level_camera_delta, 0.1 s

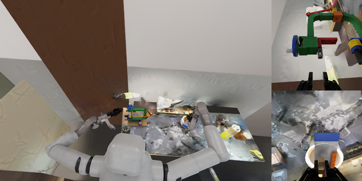R 532 1023 515, 10 99 11, -84 2 55, 14. L -118 978 600, 85 6 52, -4 100 -5, 23. Camera 1193, 2 76 65, 100 -2 0

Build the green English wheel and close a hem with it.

R487493500502498500486 L500500500500500500499
